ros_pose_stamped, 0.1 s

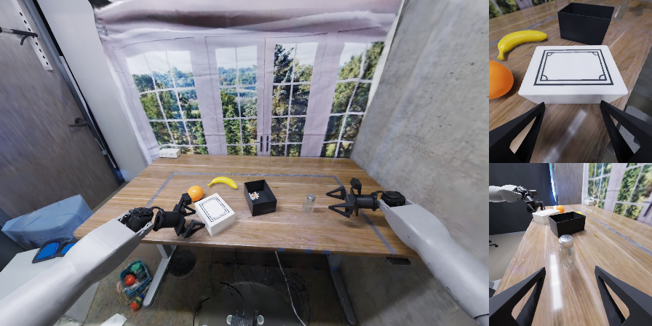R 652 -314 88, 30 92 -25, 95 -31 -1, 80. L 593 256 45, 49 -67 -56, -80 -60 1, 89. Base. Camera 153 62 574, 86 0 -51, 0 -100 0
right_pose: {position: {x: 0.6524, y: -0.3143, z: 0.0878}, orientation: {x: -0.640, y: -0.461, z: -0.495, w: 0.364}}
right_gripper: {position: 0.0796}
left_pose: {position: {x: 0.5933, y: 0.2562, z: 0.0450}, orientation: {x: 0.791, y: -0.392, z: 0.418, w: 0.214}}
left_gripper: {position: 0.0893}
base: {forward: 0.0000, left: 0.0000, turn_left: 0.000}

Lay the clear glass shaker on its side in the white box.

right_pose: {position: {x: 0.6532, y: -0.3114, z: 0.0826}, orientation: {x: -0.639, y: -0.461, z: -0.495, w: 0.365}}
right_gripper: {position: 0.0799}
left_pose: {position: {x: 0.5933, y: 0.2562, z: 0.0449}, orientation: {x: 0.791, y: -0.392, z: 0.418, w: 0.213}}
left_gripper: {position: 0.0892}
